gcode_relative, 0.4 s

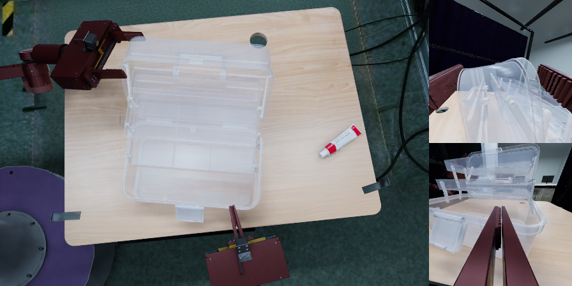R 537 -224 113, 22 97 -5, 98 -22 0, 0. L 478 151 246, 71 -58 38, -68 -71 18, 92. Camera 474 -259 946, 11 23 -97, 90 -44 0

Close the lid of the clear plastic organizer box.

T2 G91 G1 X-10.4 Y-13.6 Z8.2 A5.6 B-3.5 C-0.5 S92.0
